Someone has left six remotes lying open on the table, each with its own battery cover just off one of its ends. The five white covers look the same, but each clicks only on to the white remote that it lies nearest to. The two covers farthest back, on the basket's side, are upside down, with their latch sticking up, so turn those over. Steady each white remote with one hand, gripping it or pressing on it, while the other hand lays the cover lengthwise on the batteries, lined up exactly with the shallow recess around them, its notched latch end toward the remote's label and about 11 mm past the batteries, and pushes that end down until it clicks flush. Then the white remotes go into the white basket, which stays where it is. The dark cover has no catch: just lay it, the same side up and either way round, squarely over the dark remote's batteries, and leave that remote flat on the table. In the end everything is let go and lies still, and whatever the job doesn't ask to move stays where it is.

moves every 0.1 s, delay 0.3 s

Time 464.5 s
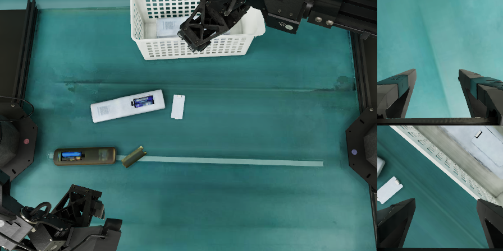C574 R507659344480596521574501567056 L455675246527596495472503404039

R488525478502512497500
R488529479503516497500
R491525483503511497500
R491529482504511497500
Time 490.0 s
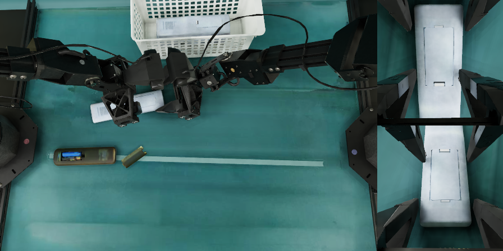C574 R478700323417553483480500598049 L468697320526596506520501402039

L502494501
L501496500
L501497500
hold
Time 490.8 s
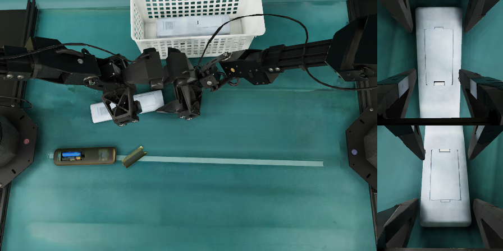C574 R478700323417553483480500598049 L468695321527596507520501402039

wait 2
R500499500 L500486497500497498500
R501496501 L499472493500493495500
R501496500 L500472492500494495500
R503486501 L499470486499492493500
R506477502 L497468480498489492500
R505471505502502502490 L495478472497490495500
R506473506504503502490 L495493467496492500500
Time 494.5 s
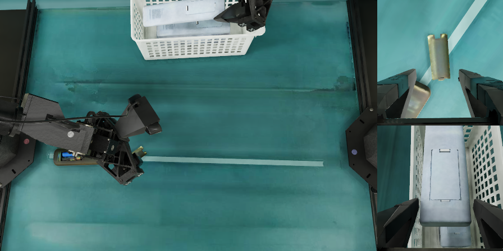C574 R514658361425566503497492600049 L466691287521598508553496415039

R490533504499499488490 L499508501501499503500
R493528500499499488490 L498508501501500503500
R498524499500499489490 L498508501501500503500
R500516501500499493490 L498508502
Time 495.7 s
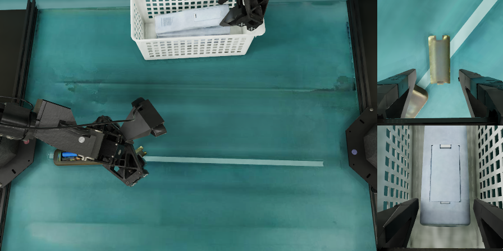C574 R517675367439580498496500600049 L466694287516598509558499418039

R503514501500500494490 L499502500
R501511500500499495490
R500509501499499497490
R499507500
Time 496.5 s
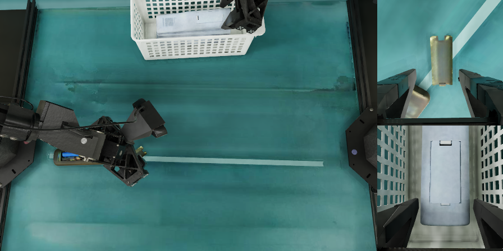C574 R519679368446584499495499600049 L466696288514598510557500418039

R500503499
R500503499
hold
hold
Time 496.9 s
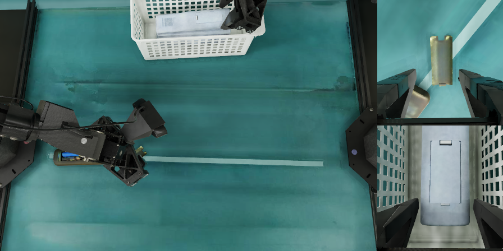C574 R518680368447585498495500600049 L466696288514598510557500418039

hold
hold
hold
hold
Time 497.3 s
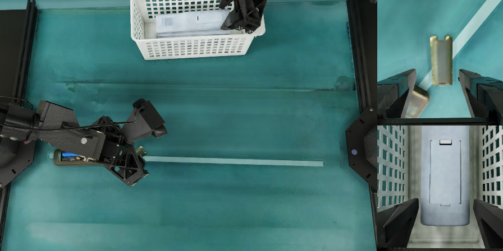C574 R518680368447585497495500600049 L466696288514598510557500418039

L499503500
L498505499500499500500
L498506499
L497508499
L496509499500499501500
L496508499
L497508499
L497508500
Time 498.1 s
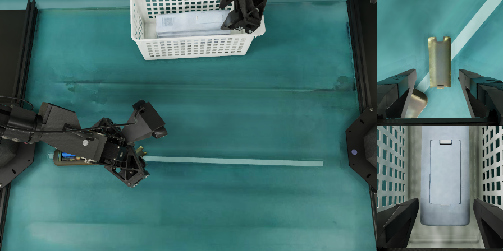C574 R518680368447585497495500600049 L466697287515598510558500419039

L497507500
L497507500
L498508500
L498507500
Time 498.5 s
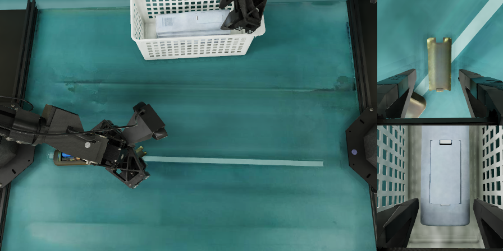C574 R518680368447585497495500600049 L466700287514598510559500419039

L496506500
L495507500501500502500
L495507500
L500500500500500500500
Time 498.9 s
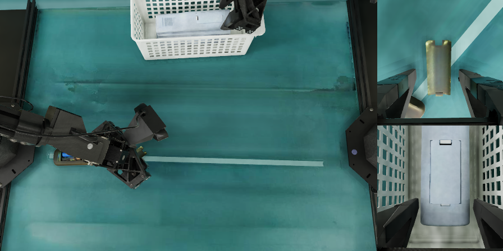C574 R518680368447585497495500600049 L466702287514598510559500419039

hold
L499500500
L499499500
L499498500
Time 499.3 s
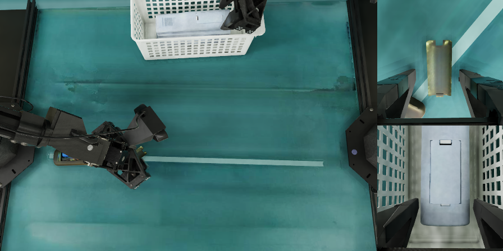C574 R518680368447585497495500600049 L466702287514598511559500419039

L499498500
R500500500500500500514 L499498500500500500495
R500500500500500500509 L500498500500500500495
R500500500500500500507 L500498500500500500490
L500498500500500499490
L500498500500501500490
L501498500500501499490
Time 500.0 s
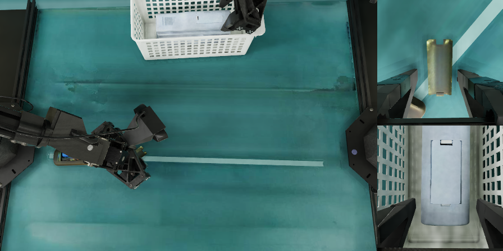C574 R519681368447585497495500600056 L466702287514598511559501419034

L500498500500500499490
L501499500500500499490
L500500500500500500495
L500500500500500500495
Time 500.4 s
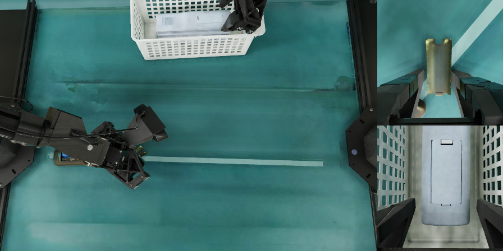C574 R519681368447585497495500600056 L466702287514598511559501419023

L500500501500500500495
L500500500500500500505
hold
hold
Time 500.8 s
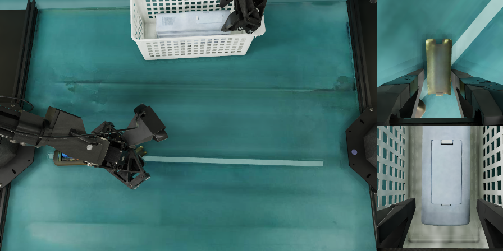C574 R519681368447585497495500600056 L466702287514598511559500419022

R500490500 L500482500500503496500
R500480500 L500465500499506493500
R499470501 L490460500499511491500
R498463503 L479466500500514491500
R499458502 L468482500500515494500
R500455502 L462494500501514497500
R500456502502500502500 L463501499501512500500
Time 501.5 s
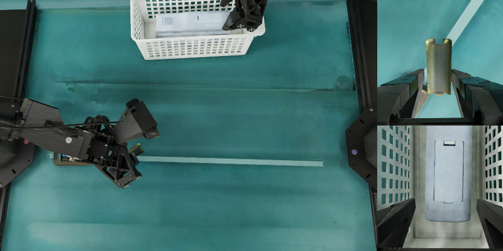C574 R519677367449586495495503600056 L464690287524597508550495414022

R505459498 L462502498501513499500
R510460494 L460504498501514498500
R512461495503501502500 L463504498501513497500
R514467494503501501500 L467506498501512497500
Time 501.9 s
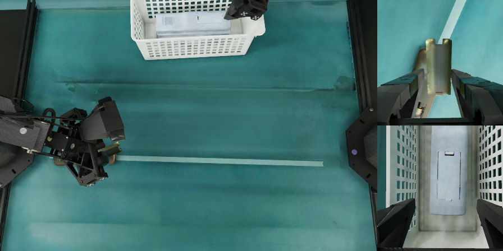C574 R519667367449586495495503600056 L453687287530595505536494407022

R515475494 L470508499502512497500
R515481493 L475508499501510498500
R514486494 L479508499501509499500
R512489497 L484507499501506499500
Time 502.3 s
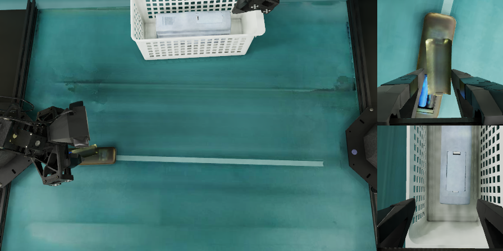C574 R522655363448585496494501600056 L439687287536593501519494402022

R511490499 L489510499501505503500
R511491500 L494512499502504506500
R511491499 L496513500502503508500
R511493500 L497513500502503508500
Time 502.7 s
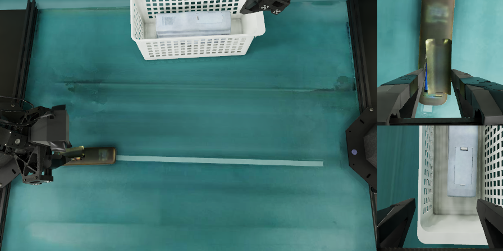C574 R525651360448585496494501600056 L433688287539592498509494401022

R510493500 L498512500502502507500
R510493500 L500510500502502507500
R508494501 L500508500502502505500
R506496502 L502504500501501503500
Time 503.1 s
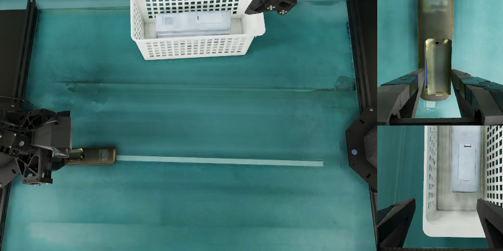C574 R528649358448585496494501600056 L431692287533594499505497400022

R505497503 L503502499
R505497504 L503501499
R505498504 L503501499
R505498504 L503501499
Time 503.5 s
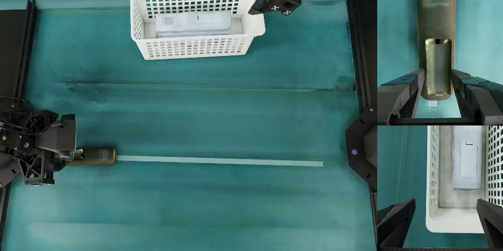C574 R529648358448585496494500600056 L430694287529596500504499400022

R503499503
R502499502
hold
hold
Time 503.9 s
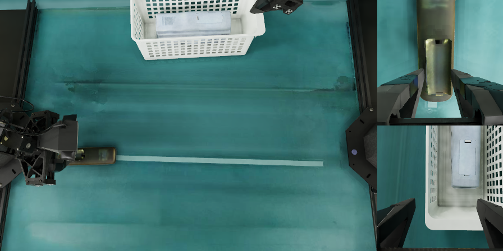C574 R530648358448585497495500600056 L431694287528596500504499400022

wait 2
L497503502501501503500
L495507503501501505500
L495506503500500504500
L495506502500499504500
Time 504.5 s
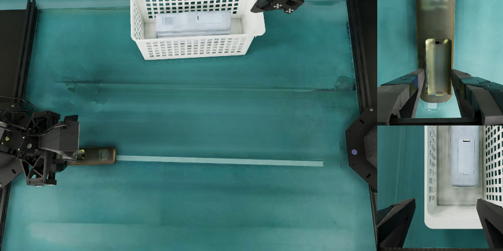C574 R530647358448585497495500600056 L431694287528596500503499400022

L494507502500499504500
L495505502501499503500
L495505502501499503500
L495506501500499504500
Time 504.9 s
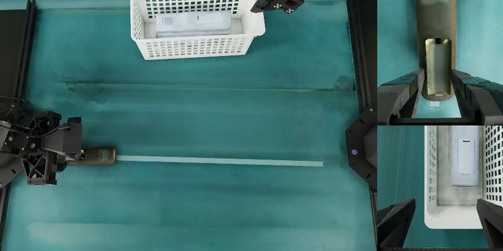C574 R530647358448585497495500600056 L430696287523597500501500400022

L495505501500499504500
L496504501
L498502501
L498501502
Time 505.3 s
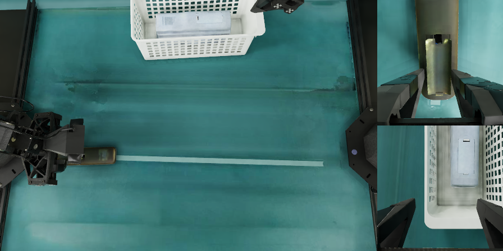C574 R530647358448585497495500600056 L428698287520598501501501400022

L498501502
hold
hold
hold
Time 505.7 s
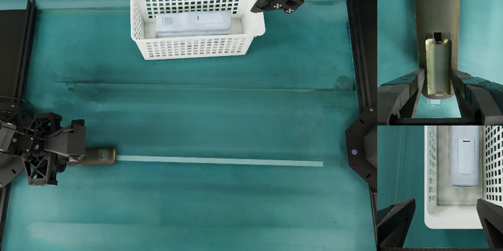C574 R530647358448585497495500600056 L428698287518598501501501400022

hold
hold
hold
hold
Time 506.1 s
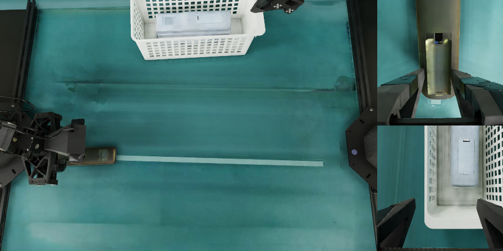C574 R530647358448585497495500600056 L428698288518598501502501400022

L499500500500500500514
L500500500
L500499500500500500505
hold
hold
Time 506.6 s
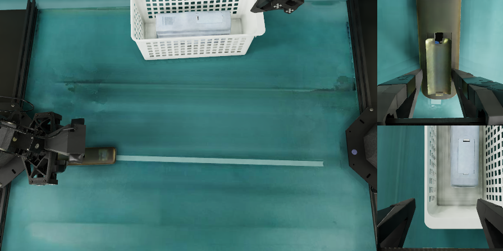C574 R530647358448585497495500600056 L428698288518598501502501400030

hold
hold
hold
L500496500
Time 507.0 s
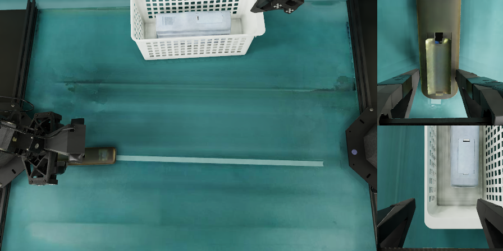C574 R530647358448585497495500600056 L428698288518598501502501400033

L501492500
L501482500
L503473499
L504459499500499499515
L504449499500500499515
L504463499500500499508
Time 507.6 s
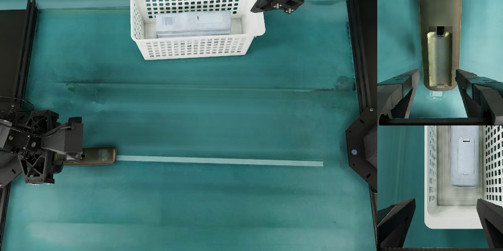C574 R530647358448585497495500600056 L427695288517598502502501400033

L503481499
L503493498
L504496498
L504496498
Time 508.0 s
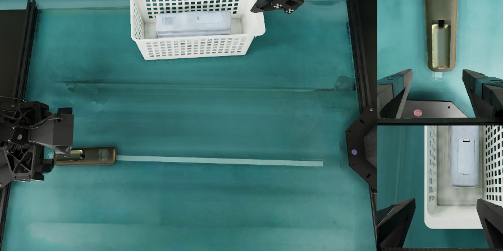C574 R530647358448585497495500600056 L427682288517598502502502400047

L504496498
L503497498
L502499499
hold
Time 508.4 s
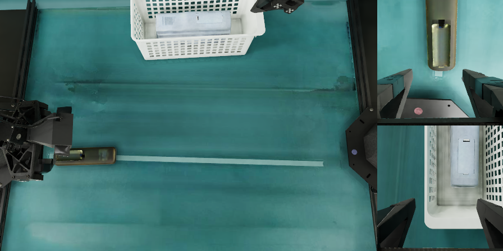C574 R530647358448585497495500600056 L427681288518598502503502400047

hold
hold
hold
hold
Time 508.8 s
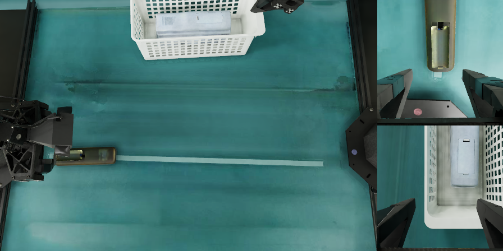C574 R530647358448585497495500600056 L428681288518598502502501400047

hold
hold
hold
hold
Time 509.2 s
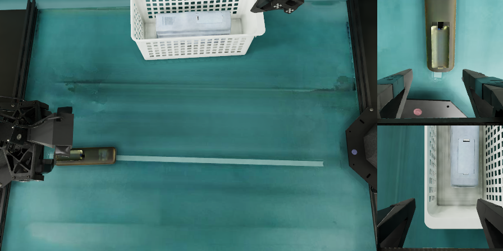C574 R530647358448585497495500600056 L428681288518598502503501400047

hold
hold
hold
hold
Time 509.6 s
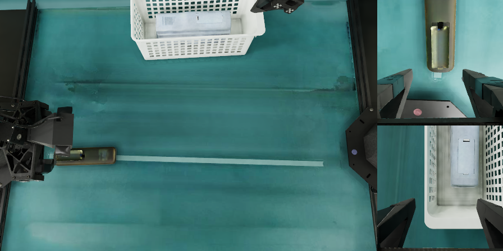C574 R530647358448585497495500600056 L428681288518598502503501400047

hold
hold
hold
hold
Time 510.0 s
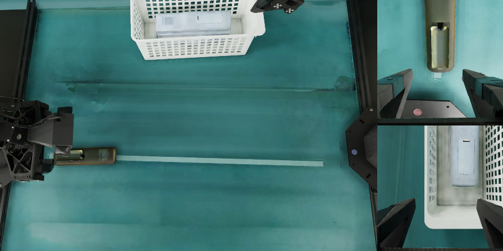C574 R530647358448585497495500600056 L428681288518598502503501400047

done
